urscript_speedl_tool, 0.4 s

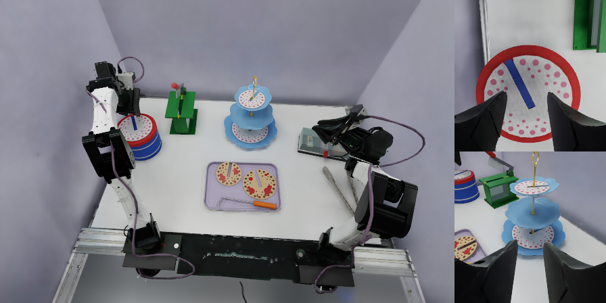R 334 647 561, -75 -12 65, 66 0 75, 31. L -383 724 690, 4 81 58, 100 0 -6, 49. Camera 921, 1 83 56, 100 -1 0

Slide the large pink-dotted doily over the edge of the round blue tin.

speedl(in_tool([0.000, 0.000, 0.000, 0.00, 0.00, 0.00]), a=5) # right
rq_move(168) # right
speedl(in_tool([0.030, -0.009, 0.104, 0.02, 0.01, -0.02]), a=5) # left
rq_move(118) # left
